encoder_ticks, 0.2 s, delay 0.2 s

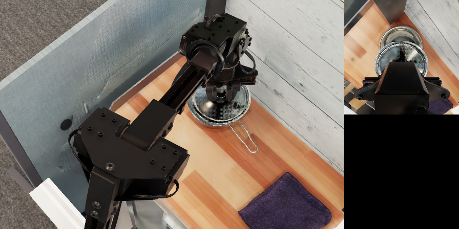R joints 21 24 -1 0 67 -31, 351 131 100, 2 0 -100, 78 -63 1, 16. Camera 17 -147 852, 30 35 -89, 76 -65 0
2282,2319,2040,2044,2809,1690,16

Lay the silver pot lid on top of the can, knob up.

2293,2377,1989,2049,2812,1723,1
